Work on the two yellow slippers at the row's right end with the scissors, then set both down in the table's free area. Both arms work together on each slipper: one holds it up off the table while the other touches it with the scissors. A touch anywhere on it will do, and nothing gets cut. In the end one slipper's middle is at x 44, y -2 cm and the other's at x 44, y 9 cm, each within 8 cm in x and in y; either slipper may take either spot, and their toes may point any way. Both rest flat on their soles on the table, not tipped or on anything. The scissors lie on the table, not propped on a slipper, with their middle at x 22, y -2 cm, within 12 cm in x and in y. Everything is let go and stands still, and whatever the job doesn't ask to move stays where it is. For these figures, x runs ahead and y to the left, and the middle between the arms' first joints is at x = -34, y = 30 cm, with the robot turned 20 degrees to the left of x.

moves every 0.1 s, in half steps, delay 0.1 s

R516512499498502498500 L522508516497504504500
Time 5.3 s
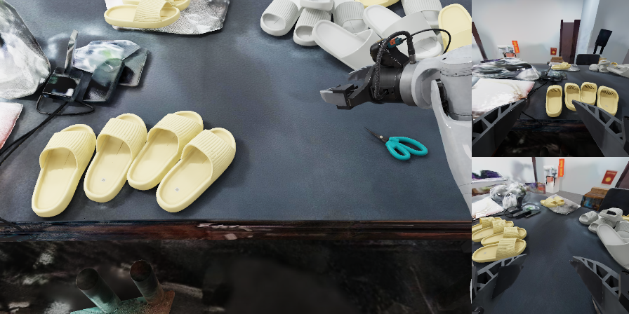C553 R549632396445556562576503565079e593625285 L391632319496527596600502504079e434658203

R533524499495502493500 L543516534497508508500
R541532499493504493492 L554518542496512510492
R541532499495504493492 L554520542494512509492
R541532499495504493492 L552518541494512509491
R543532499493504493495 L554518542497512508495
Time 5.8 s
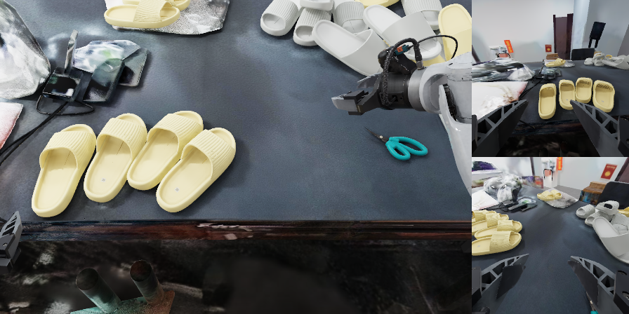C553 R558639396450561561578501563071e595623283 L403637328502531595599510495069e433657206

R541532499493502493494 L554518542496512510494
R541532499495504493500 L554520542494512509495
R541532499495504491494 L554518542496512510493
R541534499493504491495e517480495 L554520540496512510495
R541532499493504493494e517480495 L554520540494512509494
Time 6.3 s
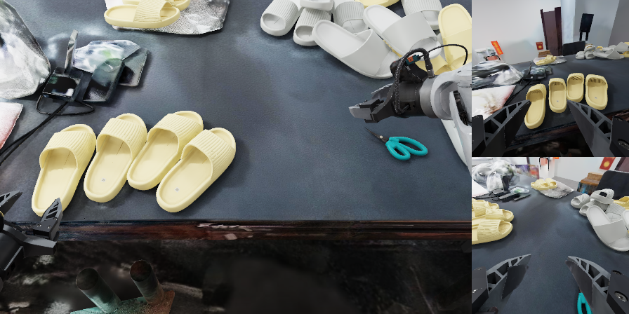C553 R568646396455567559579499561062e597621282 L417642338508535593597518485060e431657211

R545530499495504493500 L552518541494510509495
R541528499495502493494 L552518541497510508493
R541530499493504493495 L554520542497512508495
R541528499495504493494 L554520542494512509494
R541528499495504493500 L554518542494512509500
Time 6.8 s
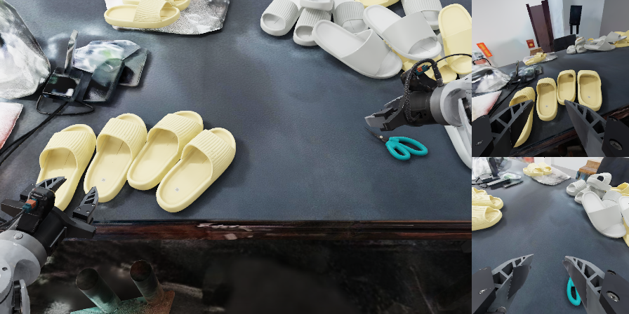C553 R578654396461573557581497559053e599618282 L430647348514540590594524474050e429656219

R541530499495504493494 L552518541496510510493
R538528500495502493495 L552518541496510510495
R541528499495502493494 L556518540495512507494
R540526501495504493495 L554518542496512510495
R541528499495504493494 L554518542496512510493e515494545
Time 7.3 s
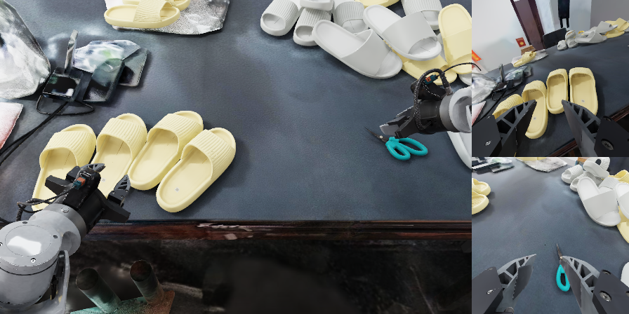C553 R588662395468578554582494557044e599616283 L443652359519545587588531465040e428655229

R538526500495504493500 L554518540494512509495e518494548
R540528501495504493494 L556518540495512507494
R536526500495504493495 L554518542497510508495
R535528500495504493494 L554520542496510510493
R530528503495502495500 L552518541494510509495
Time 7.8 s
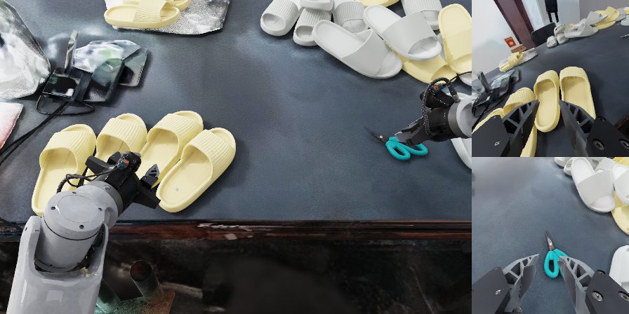C553 R598669395475582552583491555035e598615285 L456658369523551583582536455030e432652240

R516518503 L530510525497506506500
R514514502498502498495 L525508520499506504500
R520516501499502496495 L529514523497506506500
R520518501 L530512525497506506500
R510510502 L520506516
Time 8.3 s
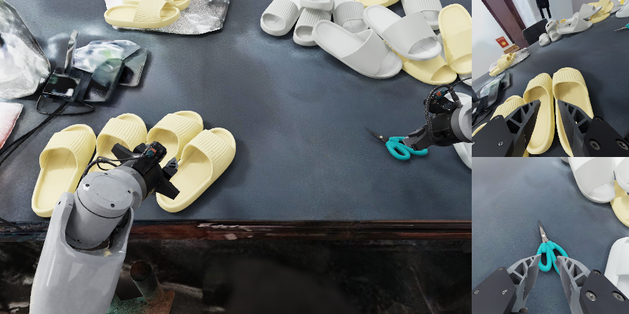C553 R603674395478584550584490554030e596615288 L464661375525554580577538450028e434650248

R504510503498502500500 L512508512500502502494
R501512504 L512510514500502502494
R499512506 L510510514
R501510504 L508506512
R501508504 L508506512500502502500
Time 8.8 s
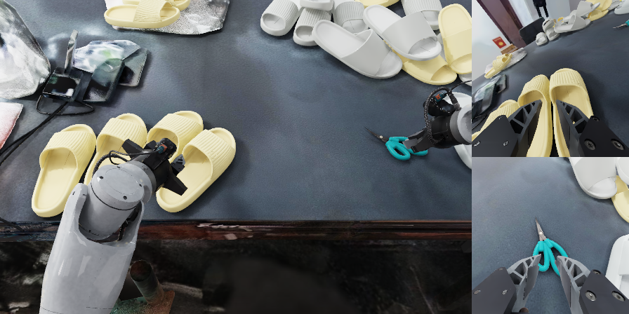C553 R604677396478584550584490553030e595615290 L466664378526555580576539448023e436648251

R502506502 L508506512
R502506502 L509506510e515498507
R501508504500500498500 L509506510e517500507
R501506504 L505504505
hold
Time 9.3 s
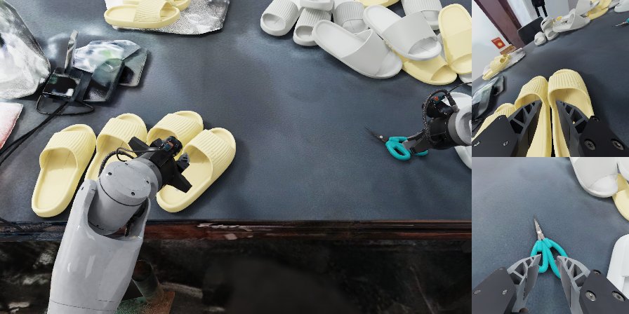C553 R604678397479584550584490553030e594615291 L468665380526555579575540448023e438648252

hold
hold
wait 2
R500516500 L504512513
R500534498498498500500 L508526524500502500500
R498536502 L509532528
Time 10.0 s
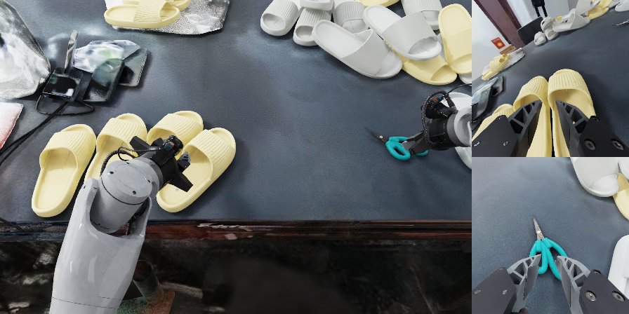C553 R604681397479584550584489554030e592615292 L469667382527555579575540447023e439647253

R495526505 L506528525
R497512506 L503516517
R499510506 L502512514
R499510508 L504510515
R494510509 L506510513
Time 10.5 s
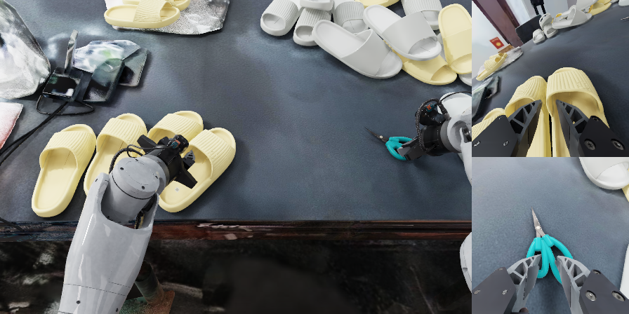C553 R604687398479585549583490554030e588615295 L470672388527555579575540447023e442645258

R497506506 L503506509
R497502504 L503506509
R500504500 L500506510
R500506500 L502508511
R500506500 L502506511
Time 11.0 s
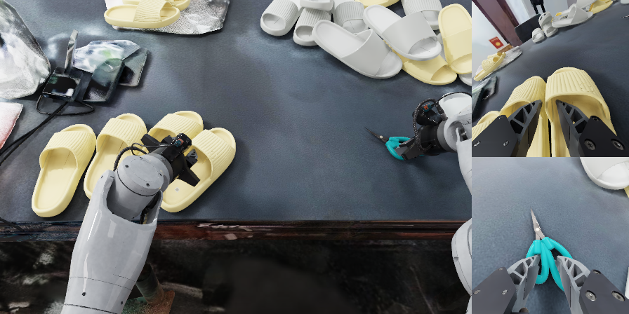C553 R603687399479584549584490554030e586615297 L471674390527555579575540447023e443643259

R500508498 L503506509
R500508498500500500470 L501502506500500500477
R501508496498500500470 L500502502500500500477
R501506496498500500478 L500500500500500500491
R501506496498500500478
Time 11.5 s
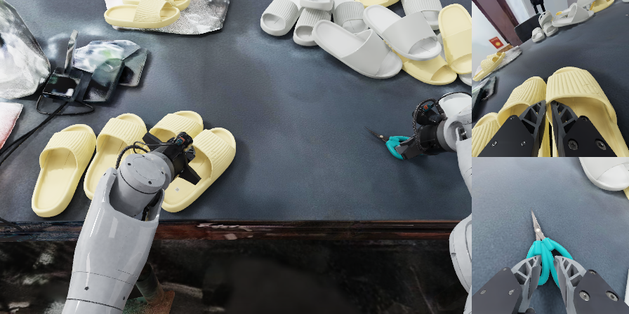C553 R603687400478584550583490554023e585614298 L471675391527555579575540447004e444642261

R501506496498500500478
R501506496
R501506494
R501506494
R501508496
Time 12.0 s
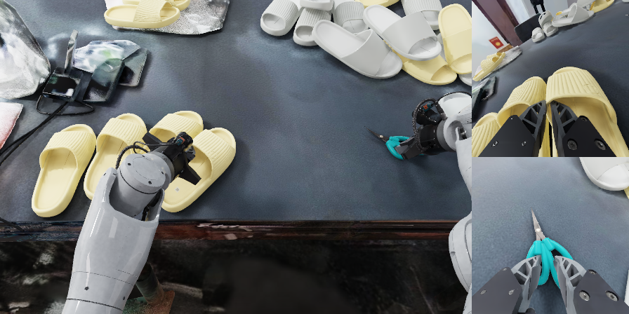C553 R603687400478584550583489554023e585614298 L471675391527555579575540447004e444642261

R501506496
R501506494
R501508494
R501506494
R501506496
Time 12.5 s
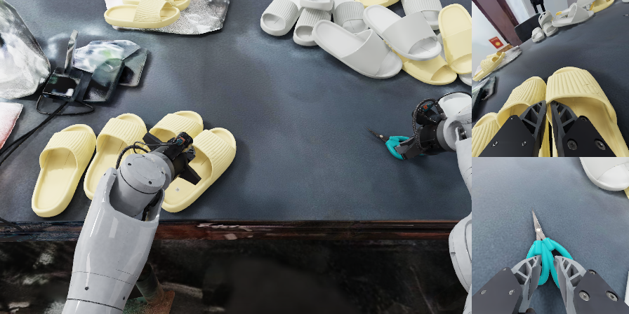C553 R603687400478584550583489554022e585614298 L471675391527555579575540447004e444642261

R501508496
R501506496
R501506494
R501506494
R501506494
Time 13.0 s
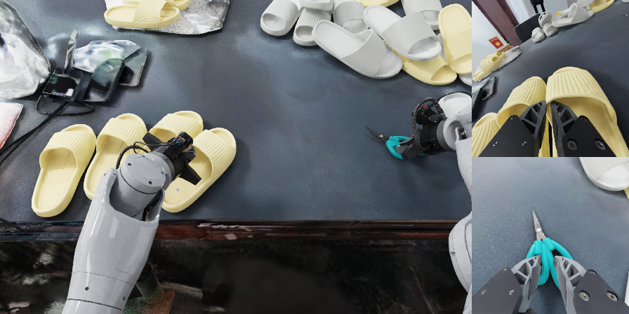C553 R603687400478584550583489554022e585614298 L472675391527555579575540447004e444642261

R501506496
R503508496
R503506496
R501506494
R501506494
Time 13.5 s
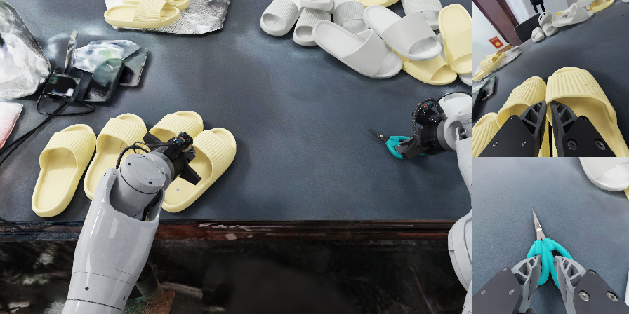C553 R603687400478584550583490554022e585614299 L472675391527555579575540447004e444642261

R501508494
R501506494
R501506494
R501508494
R503506496
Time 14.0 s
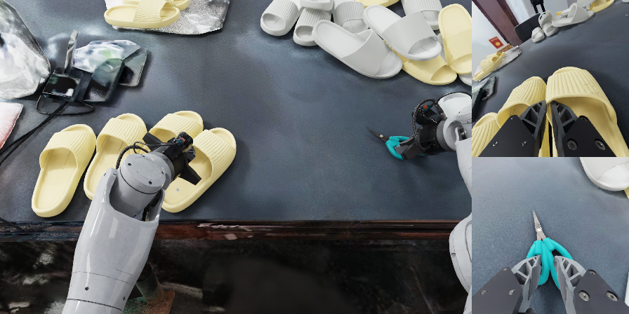C553 R603687400478584550583489554022e585614298 L472675391527555579575540447004e444642261

R503506496
R501506494
R501506494
R501508494
R503506496
